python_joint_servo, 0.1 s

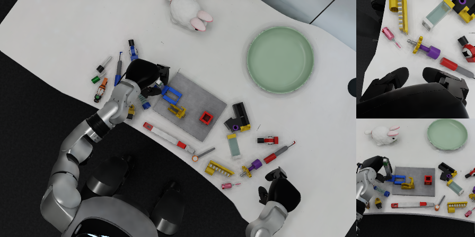R joints -6 -59 8 -1 -18 21 22, 288 -282 69, 1 34 -94, 100 -2 1, 22, tips -10 61 133, -11 91 131, -47 33 64. L joints -34 24 -23 24 33 24 -18, 382 113 54, -3 -49 -87, 100 -9 2, 15, tips 4 71 122, 6 92 129, 44 39 55. Camera 242 -26 1392, 6 4 -100, 50 -87 0
right.servo_j([-0.098, -1.036, 0.147, -0.023, -0.322, 0.364, 0.385])
right.gripper.move(0.022)
right.move_thumb(-0.010, 0.061, 0.133)
right.move_index(-0.011, 0.091, 0.131)
right.move_middle(-0.047, 0.033, 0.064)
left.servo_j([-0.590, 0.421, -0.396, 0.411, 0.572, 0.417, -0.316])
left.gripper.move(0.015)
left.move_thumb(0.004, 0.071, 0.122)
left.move_index(0.006, 0.092, 0.129)
left.move_middle(0.044, 0.039, 0.055)

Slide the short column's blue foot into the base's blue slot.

right.gripper.move(0.018)
right.move_thumb(-0.010, 0.060, 0.133)
right.move_index(-0.011, 0.092, 0.132)
left.servo_j([-0.581, 0.428, -0.383, 0.417, 0.559, 0.412, -0.321])
left.gripper.move(0.000)
left.move_thumb(0.004, 0.070, 0.122)
left.move_index(0.006, 0.093, 0.129)
